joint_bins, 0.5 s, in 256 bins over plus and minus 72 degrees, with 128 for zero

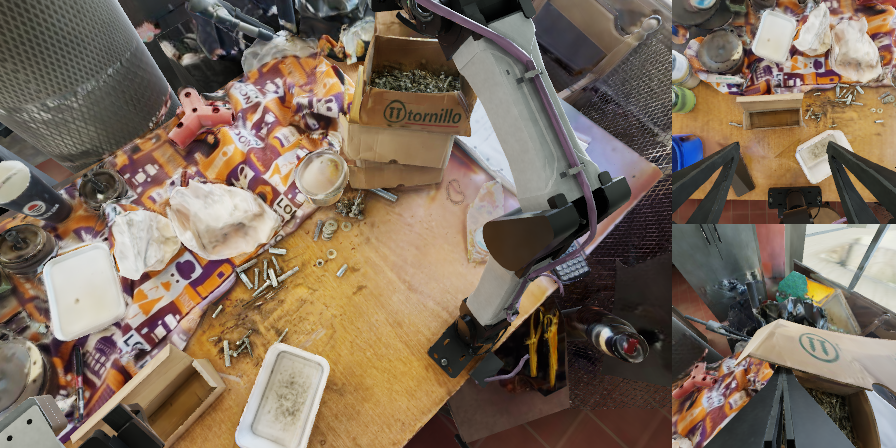R joints -18 106 125 -47 16 9, 476 -432 420, 72 -53 -45, -59 -80 -1, 0. L joints 12 74 90 -80 7 11, 272 266 306, 46 -2 -89, -2 -100 2, 90. Camera 146 3 794, 25 -24 -94, -69 -72 0

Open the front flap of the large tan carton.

126 135 140 123 126 127 0 128 128 128 128 128 128 255
